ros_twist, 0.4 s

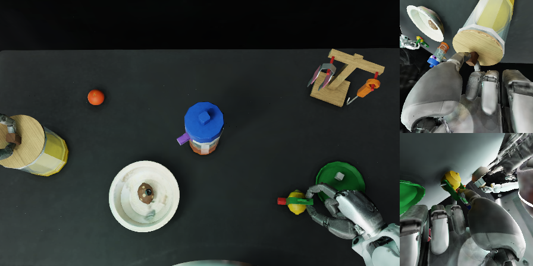R 283 -245 61, 18 78 -60, -98 22 -1, 10, tips -46 -83 194, -46 -103 195, -26 -72 102, -8 -80 92, 10 -87 83. L 434 419 182, 7 -41 -91, 98 18 0, 17, tips -42 84 190, -43 111 191, -23 77 100, -6 82 91, 13 89 80. Camera 243 18 951, 24 -1 -97, -3 -100 0

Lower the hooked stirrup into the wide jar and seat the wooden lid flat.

right_twist: {linear: {x: 0.000, y: 0.000, z: 0.000}, angular: {x: 0.00, y: 0.00, z: 0.00}}
right_gripper: {position: 0.000}
right_thumb: {thumb_x: 0.000, thumb_y: 0.000, thumb_z: 0.000}
right_index: {index_x: 0.000, index_y: 0.000, index_z: 0.000}
right_middle: {middle_x: 0.000, middle_y: 0.000, middle_z: 0.000}
right_ring: {ring_x: 0.000, ring_y: 0.000, ring_z: 0.000}
right_little: {little_x: 0.000, little_y: 0.000, little_z: 0.000}
left_twist: {linear: {x: 0.001, y: 0.002, z: 0.098}, angular: {x: 0.00, y: 0.00, z: 0.00}}
left_gripper: {position: 0.000}
left_thumb: {thumb_x: 0.000, thumb_y: 0.000, thumb_z: 0.000}
left_index: {index_x: 0.000, index_y: 0.000, index_z: 0.000}
left_middle: {middle_x: 0.000, middle_y: 0.000, middle_z: 0.000}
left_ring: {ring_x: 0.000, ring_y: 0.000, ring_z: 0.000}
left_little: {little_x: 0.000, little_y: 0.000, little_z: 0.000}
